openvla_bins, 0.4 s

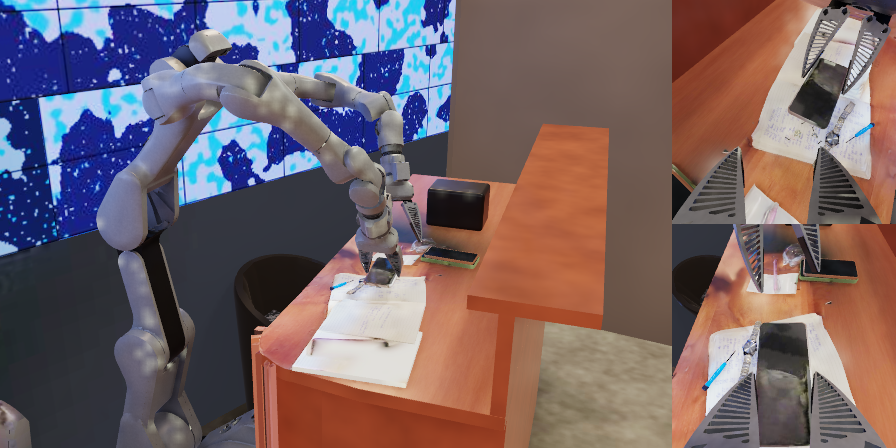R 122 118 1861, 15 63 76, 95 11 -28, 74. L 181 42 2005, 8 98 -20, -98 4 -19, 98. Camera 837, 0 -94 -34

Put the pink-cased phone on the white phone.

136 117 155 129 97 114 71 102 129 107 124 168 139 213
